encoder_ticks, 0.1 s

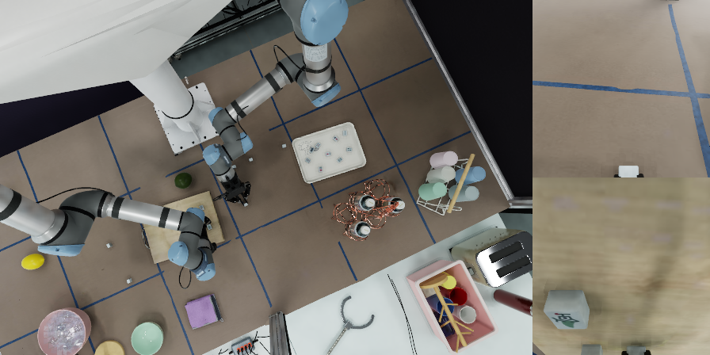R joints 41 -35 55 -127 151 19, 417 -155 37, -77 0 -64, -1 -100 0, 16. L joints -14 -128 -86 -104 -55 -86, 463 73 27, 70 6 -71, 9 -100 0, 15. Camera 521 155 1396, -8 4 -100, 42 91 0
2514,1649,2672,599,3767,2262,16,1888,593,1074,865,1423,1071,15

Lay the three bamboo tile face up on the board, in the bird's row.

2531,1633,2733,548,3756,2250,28,1849,617,982,834,1315,1247,0
